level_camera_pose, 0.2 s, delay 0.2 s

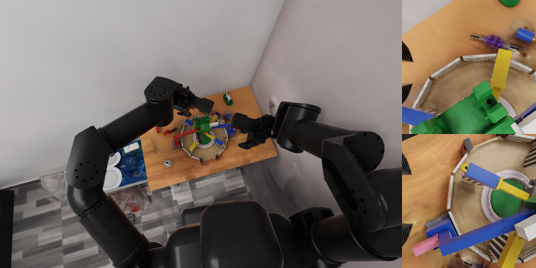R 170 785 237, -28 96 7, 20 -2 98, 52. L -61 780 370, 12 98 16, -38 19 -91, 23. Camera 908, -1 95 31, 100 1 0
R542696309472596507520498598052 L485695343512598516462519409023

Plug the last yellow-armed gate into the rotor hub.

L490698346512598516456519413022
